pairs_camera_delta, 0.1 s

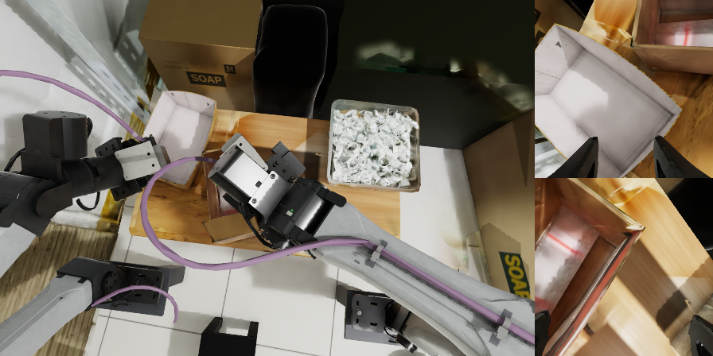R -14 -10 551, -15 -29 94, 72 -68 -10, 89. L -230 -31 566, 42 -20 88, 35 94 5, 36. Camera 701, 0 -26 -97

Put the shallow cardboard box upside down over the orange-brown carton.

R: position x=-7 y=-14 z=-38 rotation rx=+12.2 ry=-2.5 rz=-11.7 grip=+1 | L: position x=-13 y=-27 z=-5 rotation rx=-5.2 ry=+2.9 rz=-10.5 grip=-1
